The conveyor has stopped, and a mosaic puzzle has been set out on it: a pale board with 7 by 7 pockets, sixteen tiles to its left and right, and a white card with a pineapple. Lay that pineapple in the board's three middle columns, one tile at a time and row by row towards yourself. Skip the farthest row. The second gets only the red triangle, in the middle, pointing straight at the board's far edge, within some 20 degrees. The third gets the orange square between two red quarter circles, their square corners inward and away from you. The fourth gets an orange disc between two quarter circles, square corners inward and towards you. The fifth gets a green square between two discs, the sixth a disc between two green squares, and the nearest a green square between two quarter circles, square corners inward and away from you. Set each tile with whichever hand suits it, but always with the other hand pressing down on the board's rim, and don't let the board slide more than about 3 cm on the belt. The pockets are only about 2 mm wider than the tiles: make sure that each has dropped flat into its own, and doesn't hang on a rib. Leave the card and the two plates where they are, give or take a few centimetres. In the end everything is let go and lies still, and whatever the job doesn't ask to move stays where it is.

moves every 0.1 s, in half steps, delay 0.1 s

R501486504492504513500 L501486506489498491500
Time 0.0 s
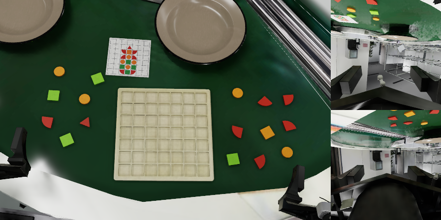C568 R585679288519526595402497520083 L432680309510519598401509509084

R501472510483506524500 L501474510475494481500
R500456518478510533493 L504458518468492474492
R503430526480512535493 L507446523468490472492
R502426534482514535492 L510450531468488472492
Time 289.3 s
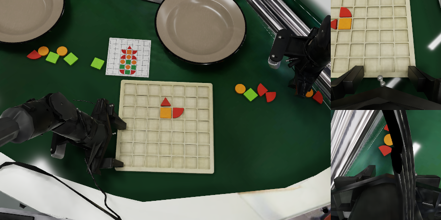C568 R590703350505599510470511405038 L489714312551586501497503400076

R507498493496450499500 L487528480489500508500
R507500493496450499500 L487530480489500508500
R507502493496450499500 L487530480489500508500
R505502495496452499500 L487528480489500508500
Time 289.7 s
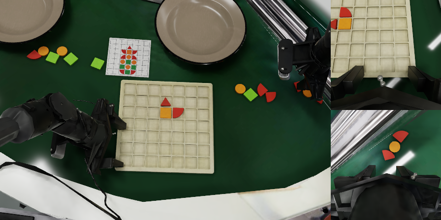C568 R593702350505599510498510401038 L489714312551586501497503400076

R505504495496452499500 L487528480489500508500
R499504496496468501500 L487530480489500508500
R495502495496484503500 L487528480489500508500
R492500497497496504500 L487528480489500508500
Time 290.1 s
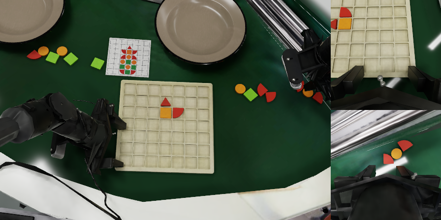C568 R596703350505599511522509403038 L489714312551586501497503400076

R490500497 L487530480489500508500
R490502497 L487528480489500508500
R489502495 L487528480489500508500
R489502495 L487528480489500508500
R491502495 L487528480489500508500
R489502495 L487528480489500508500
R489502495 L487530480489500508500
R489502495 L487528480489500508500
R489502495 L487528480489500508500
R489502495 L487530480489500508500
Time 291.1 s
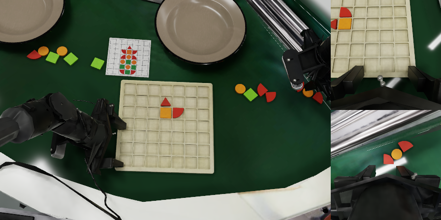C568 R596703350505599510523509403038 L489714312551586501497503400076

R492500497 L487528480489500508500
R494500499 L487528480489500508500
L487528480489500508500
L487530480489500508500
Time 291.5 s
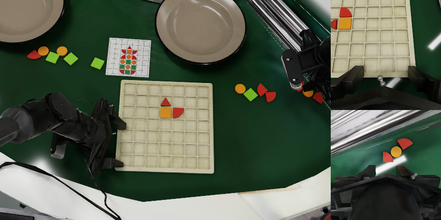C568 R595703349504599509523508403038 L489714312551586501497503400076

L487530480489500508500
R498522498496500501500 L487528480489500508500
R498544498490500501500 L487528480489500508500
R497560496486500502500 L487528480489500508500
R498558498488500502500 L487528480489500508500
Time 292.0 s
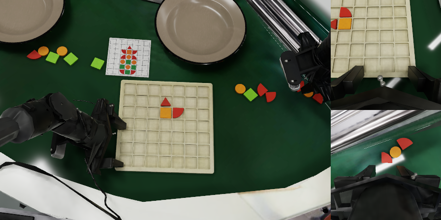C568 R595707349503600506523505403038 L489714312551586501497503400076

R498542498490500501500 L487528480489500508500
R498528502 L487530480489500508500
R498522502496500501500 L487528480489500508500
R498520500 L487528480489500508500
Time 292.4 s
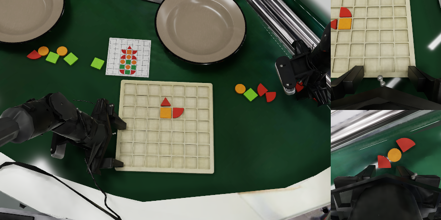C568 R595715348502600500522499403038 L489714312551586501497503400076

R498520498496500501500 L487528480489500508500
R498512498 L487530480489500508500
R498512498 L487528480489500508500
R497516494496498501500 L487528480489502508500
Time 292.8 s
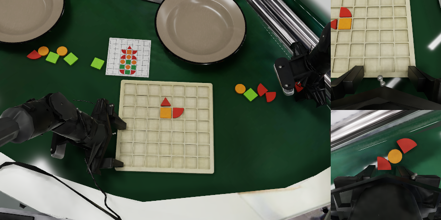C568 R595716348502600499522498403038 L489714312551586501497503400076

R497516492496498501473 L487530480489500508500
R495518491496500501473 L487528480489500508500
R495520491496500501486 L487528480489500508500
R495520491496500501489 L487530480489500508500
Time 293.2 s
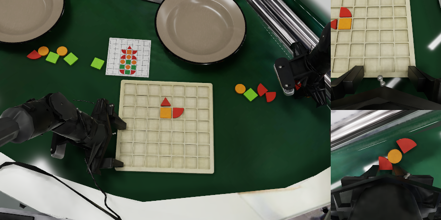C568 R595716348502600498523498403024 L489714312551586501497503400076

R494524489494500501489 L487528480489500508500
R494530487492500501489 L487528480489500508500
R494530487492500501490 L487528480489500508500
R494528487494500501490 L487528480489500508500
R494528487494500501490 L487530480489500508500
R494528487492500501490 L487528480489500508500
R494528487492500501490 L487528480489500508500
R494528487494500501490 L487528480489500508500
R494528489494500501490 L487530480489500508500
R494528487492500501490 L487530480489500508500
R494528487492500501490 L487528480489500508500
R494528489494500501490 L487528480489500508500
R494528487494500501490 L487528480489500508500
R494528487492500501490 L487528480489500508500
R494528487492500501490 L487530480489500508500
R497500494500500500490 L487530480489500508500
R500470500506500499490 L487528480489500508500
R500462500508500499490 L487528480489500508500
R500454498510500499490 L487528480489500508500
R487466496506516499490 L487530480489500508500
R473480495502532502490 L487530480489500508500
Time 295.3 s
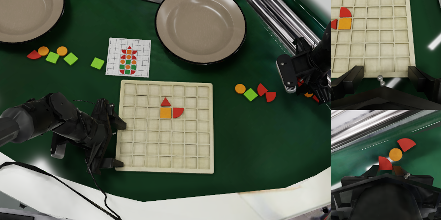C568 R595712349502600502522502402024 L489714312551586501497503400076

R463488495498546502490 L487528480489500508500
R457490496498548502490 L487528480489500508500
R455488494498550502490 L487528480489500508500
R457488494498550502490 L487530480489500508500
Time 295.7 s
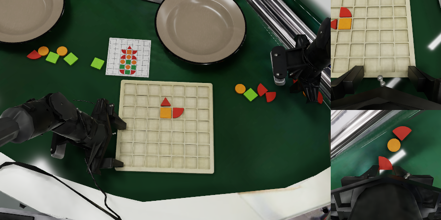C568 R590710349502600502499502400024 L489714312551586501497503400076

R459488493499550504490 L487530480489500508500
R459490493498550502490 L487528480489500508500
R459490493498550502490 L487528480489500508500
R457490494499552504490 L487528480489500508500
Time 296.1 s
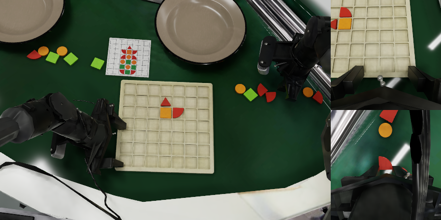C568 R584709349502600501472502404024 L489714312551586501497503400076

R457490496500550502490 L487528480489500508500
R457488496500550502490 L487530480489500508500
R457490498501550504490 L487528480489500508500
R459490497500550502490 L487528480489500508500
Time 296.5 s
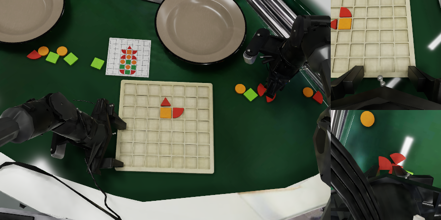C568 R577709349501600500446501416024 L489714312551586501497503400076

R459490497500550502490 L487530480489500508500
R460488499501552504490 L487528480489500508500
R460488501503550504490 L487528480489500508500
R460488503502550502490 L487530480489500508500
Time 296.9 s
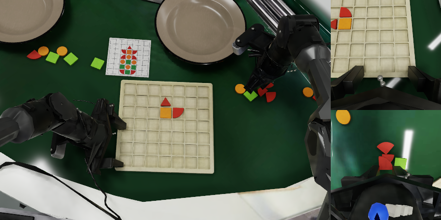C568 R570709349501600499425500434024 L489714312551586501497503400076

R458490504502550502490 L487528480489500508500
R458492504503552504490 L487528480489500508500
R458496504501550504490 L487530480489500508500
R458498504500550502490 L487528480489500508500
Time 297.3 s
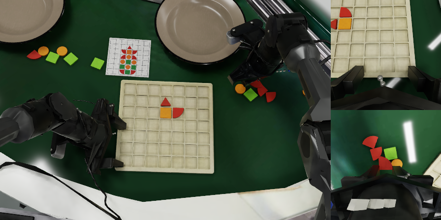C568 R564708350500600500410500457024 L489714312551586501497503400076

R460498503500548502490 L487528480489500508500
R466496502500542502490 L487530480489500508500
R474496501502534502490 L487528480489500508500
R482496502502522500490 L487528480489500508500
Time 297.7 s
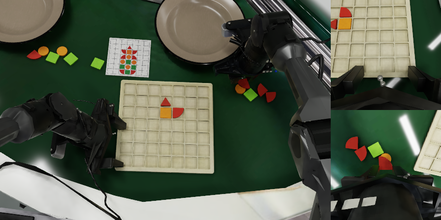C568 R558708350499600500402499481024 L489714312551586501497503400076

R484496502502520500490 L487528480489500508500
R482496502502520502490 L487528480489500508500
R480496503502522502490 L487528480489500508500
R480496503502524502490 L487528480489500508500
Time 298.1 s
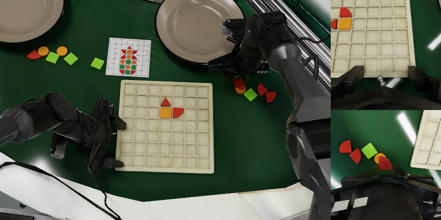C568 R555708350499600500400498493024 L489714312551586501497503400076

R482496504502518500490 L487530480489500508500
R488496504502512500490 L487530480489500508500
R492496503 L487528480489500508500
R496494503 L487528480489500508500
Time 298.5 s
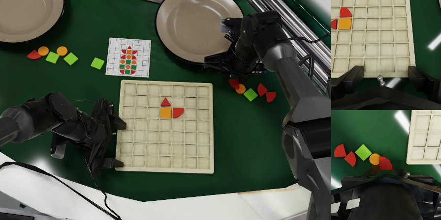C568 R553709351498600500400498503024 L489714312551586501497503400076

R496494501 L487528480489500508500
R496494501 L487528480489500508500
R496494503 L487528480489500508500
R496494501 L487528480489500508500
R496494501 L487528480489500508500
R496494501 L487528480489500508500
R498494500 L487528480489500508500
R498494502 L487530480489500508500
R498496502 L487528480489500508500
R498494502 L487528480489500508500
R471490494508500497490 L487530480489500508500
R442486486515500494490 L487530480489500508500
R427482481519500493490 L487528480489500508500
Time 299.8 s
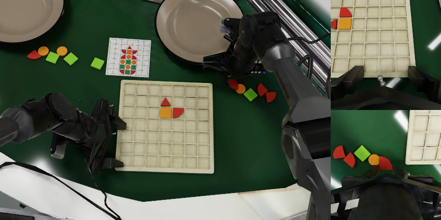C568 R551709349499600500400499504024 L489714312551586501497503400076

R419480485524500495490 L487528480489500508500
R422480486526500497490 L487528480489500508500
R430484489524502499490 L487530480489500508500
R428486489524500501490 L487528480489500508500
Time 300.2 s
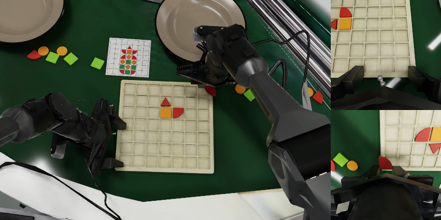C568 R537707345501600509400501503024 L489714312551586501497503400076

R424486488527500503490 L487528480489500508500
R428488489527500503490 L487530480489500508500
R426490490527498505490 L487530480489500508500
R422490490525498507490 L487528480489500508500
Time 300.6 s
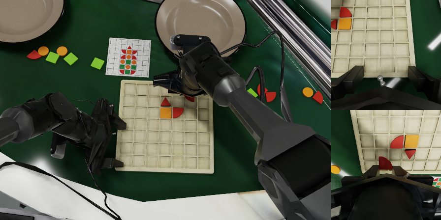C568 R525706341501598519400500503024 L489714312551586501497503400076

R427490494525498509490 L487528480489500508500
R429492495524498511490 L487528480489500508500
R437492498522498511490 L487528480489500508500
R443492499519496510490 L487528480489500508500
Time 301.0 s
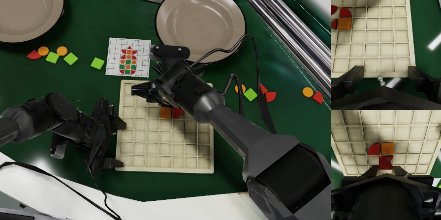C568 R513707338498596527400497503024 L489714312551586501497503400076

R452490502517496510490 L487528480489500508500
R460490505515496508490 L487528480489500508500
R471490508515496506490 L487528480489500508500
R481498511510496503490 L487530480489500508500
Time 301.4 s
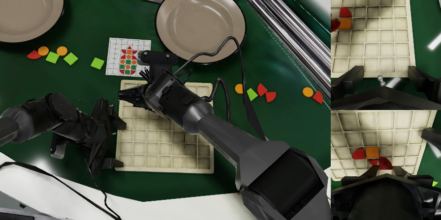C568 R506707336494595532400493504024 L489714312551586501497503400076

R489506511506496499490 L487530480489500508500
R491510511504496497490 L487528480489500508500
R492512513503496496490 L487528480489500508500
R492510513503496496490 L487528480489500508500
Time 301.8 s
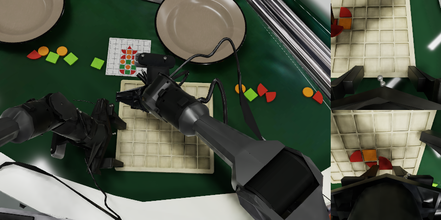C568 R506709336495595531400493504024 L489714312551586501497503400076

R494506513503496496490 L487528480489500508500
R493500511506496497490 L487528480489500508500
R493494511506496499490 L487528480489500508500
R494490513508496499490 L487528480489500508500
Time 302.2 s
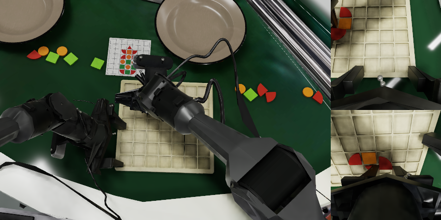C568 R505712336497595530400496504024 L489714312551586501497503400076

R494490513508496499490 L487530480489500508500
R494490513508496499490 L487528480489500508500
R494490513508496501490 L487528480489500508500
R496490513508496501490 L487528480489500508500
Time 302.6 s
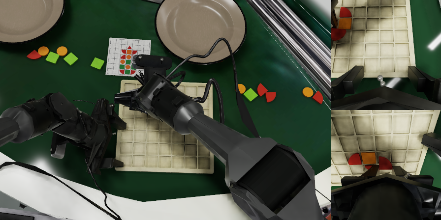C568 R505712336497595530400496504024 L489714312551586501497503400076

R496490513508496501490 L487530480489500508500
R496490513508496501490 L487530480489500508500
R496490513508496501490 L487528480489500508500
R496490513508496501490 L487528480489500508500
R493492511506498501490 L487530480489500508500
R495492509 L487528480489500508500
R495494505 L487528480489500508500
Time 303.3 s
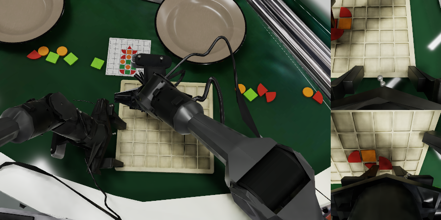C568 R505711336498595531400497503024 L489714312551586501497503400076

R495494505 L487530480489500508500
R495494505 L487530480489500508500
R495494505 L487528480489500508500
R495494505 L487528480489500508500
R495494505 L487528480489500508500
R495496505 L487530480489500508500
R496498503 L487530480489500508500
L487528480489500508500
L487528480489500508500
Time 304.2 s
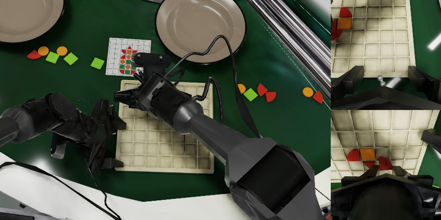C568 R505711337497595532400496503024 L489714312551586501497503400076

L487528480489500508500
R500504500 L487530480489500508500
R500510500498500498490 L487530480489500508500
R500514498 L487528480489500508500
R502518498 L487528480489500508500
R503522496496500497490 L487528480489500508500
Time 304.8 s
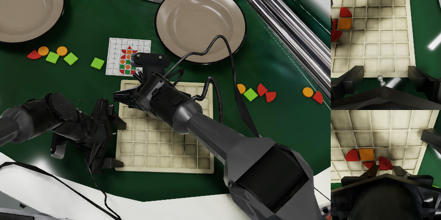C568 R505711337497595532400496503024 L489714312551586501497503400076

R503524496495500495490 L487530480489500508500
R503524496495500495490 L487530480489500508500
R505522495496500497490 L487528480489500508500
R515518494495502495490 L487528480489500508500
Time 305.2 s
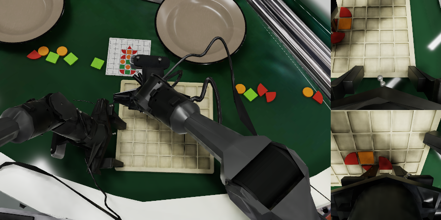C568 R505714337498595531400497503024 L489714312551586501497503400076

R525520493493504495490 L487530480489500508500
R533520494493504495490 L487530480489500508500
R543522492491506493490 L487528480489500508500
R540522481491504491490 L487528480489500508500
R532522468489500491490 L487528480489500508500
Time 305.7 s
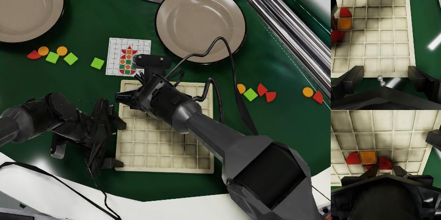C568 R506714337498595531400497504024 L489714312551586501497503400076

R524520471491500491490 L487528480489500508500
R523518475491500491490 L487530480489500508500
R523520475491500491490 L487530480489500508500
R524524471489500489490 L487528480489500508500
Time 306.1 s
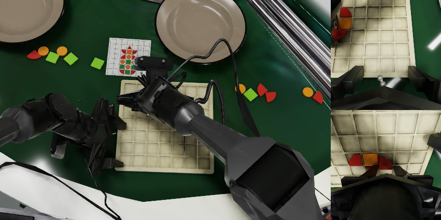C568 R506714336498595531400497504024 L489714312551586501496503400076

R518524465489498489490 L487528480489500508500
R511522460489496489490 L487530480489500508500
R509520464491496491490 L487530480489500508500
R512518470491498491490 L487528480489500508500
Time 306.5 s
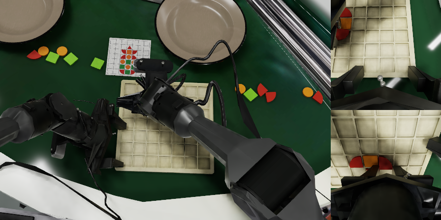C568 R506714335498595530400498503024 L489714312551586501496503400076

R515520476491500491490 L487528480489500508500
R517524476491500491490 L487528480489500508500
R524522481491502491490 L487528480489500508500
R528522486491504493490 L487528480489500508500
R529522488491506493490 L487530480489500508500
R515514488493502495490 L487528480489500508500
R505508491494502497490 L487528480489500508500
R505508491494502497490 L487530480489500508500
R507510491494502497490 L487528480489500508500
R507510491496500497490 L487528480489500508500
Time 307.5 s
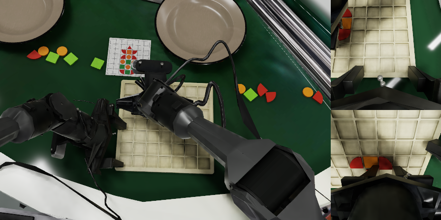C568 R506714334499595530400498502024 L489714312551586501496503400076

R507510491496500497490 L487528480489500508500
R507510491496500497490 L487528480489500508500
R507510491496500497490 L487530480489500508500
R507510491496500497490 L487528480489500508500
R507510491496500497490 L487528480489500508500
R507510491496500497490 L487528480489500508500
R507510491496500497490 L487528480489500508500
R507510491496500497490 L487528480489500508500
R505508491 L487530480489500508500
R505508493 L487530480489500508500
R505508493 L487528480489500508500
R503508494 L487528480489500508500
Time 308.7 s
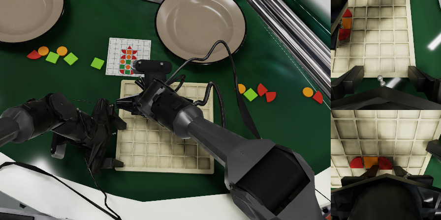C568 R506714334499595530400498501024 L489714312551586501496503400076

R503508494 L487530480489500508500
R503506496 L487528480489500508500
R503506496 L487528480489500508500
R503506496 L487528480489500508500
R503506496 L487528480489500508500
R503506496 L487528480489500508500
R503506496 L487528480489500508500
R503506496 L487528480489500508500
R503506496 L487530480489500508500
R503506496 L487528480489500508500
R503506496 L487528480489500508500
R503504496498500498514 L487528480489500508500
R502504498500500498509 L487530480489500508500
R500488500502500502505 L487530480489500508500
R500474502504500503500 L487528480489500508500
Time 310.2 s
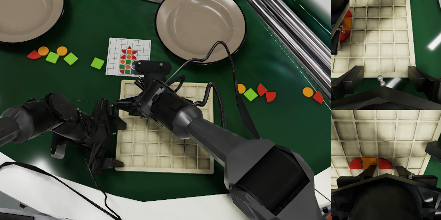C568 R506714334499596530400498501033 L489714312551586501496503400076

R497466504507500505500 L487528480489500508500
R491458507509498507500 L487530480489500508500
R485460512511496509500 L487530480489500508500
R482464515511496509500 L487528480489500508500
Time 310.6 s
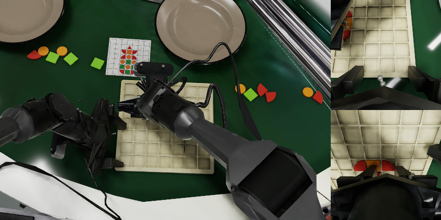C568 R507713332500596528400500502033 L489714312551586501496503400076

R484476514509496507478 L487528480489500508500
R484484516509496505478 L487530480489500508500
R486496516506496503479 L487530480489500508500
R486508516504496501489 L487528480489500508500
